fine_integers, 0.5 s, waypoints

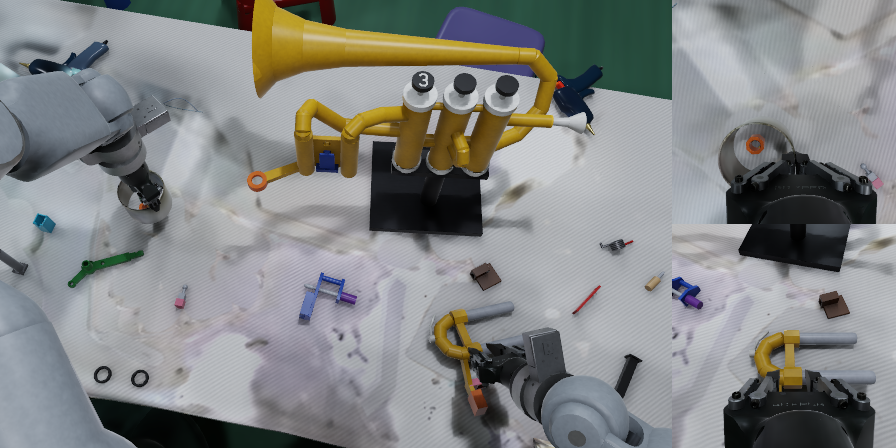R 357 -131 79, 43 26 -86, 42 -90 -6, 30. L 486 479 94, -1 -1 -100, -58 -81 1, 3. Camera 95 58 1046, 41 9 -91, 21 -98 0
35673,-13150,7894,-28167,-6012,-7369,3013,48616,47888,9376,29802,-9624,-59,276

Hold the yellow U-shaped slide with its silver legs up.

35674,-13129,7899,-28174,-6016,-7378,2932,57211,43954,10041,29874,-9676,69,0
